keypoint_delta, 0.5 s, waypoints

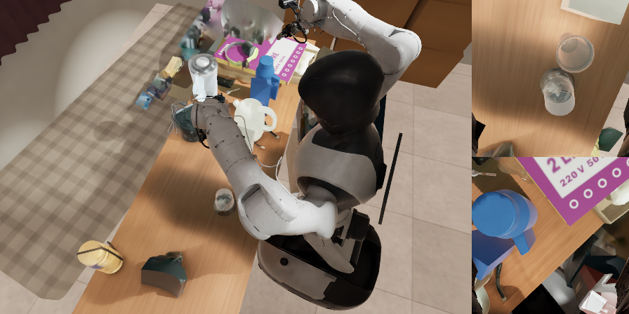R 231 778 1081, -27 80 53, 89 -1 46, 119. L -65 846 582, 3 93 36, 100 0 -7, 118. Camera 1165, 0 86 51, 100 0 0

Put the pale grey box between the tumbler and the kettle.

R500500500496500498504500502 L495493492503499507494499503
